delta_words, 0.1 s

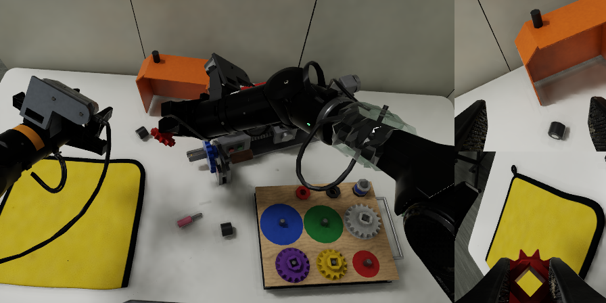R -96 488 336, -82 55 18, 58 76 30, 24. L -236 475 374, 33 42 85, 87 20 -44, 60. Camera 708, 0 86 51, 100 0 0

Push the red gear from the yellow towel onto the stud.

R right 44 up 28 away 2 tipnear 13 cw 12 tipleft 9 close 24 L right 79 up 9 near 34 tipaway 8 cw 16 tipright 5 close 1
